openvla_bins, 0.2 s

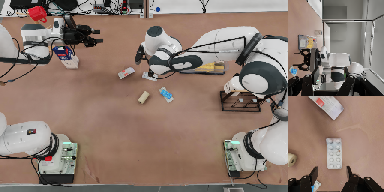R 57 -155 1083, 2 36 93, 28 -90 34, 67. L -221 -299 863, 100 -3 -1, -2 -36 -93, 61. Camera 1038, -2 -36 -93

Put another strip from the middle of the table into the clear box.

125 131 138 128 128 128 192 128 128 128 128 128 128 173
